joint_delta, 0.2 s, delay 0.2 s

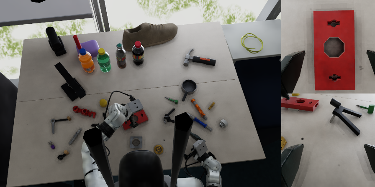R joints 23 -27 -13 -8 25 -5 49, 223 -195 32, 78 57 -24, 58 -81 -4, 82. L joints -72 28 -49 18 -10 65 -56, 343 28 50, 15 -39 -91, -93 -37 1, 82. Camera -27 12 1047, 44 -3 -90, -8 -100 -1

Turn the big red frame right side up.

L509470498551508464517500
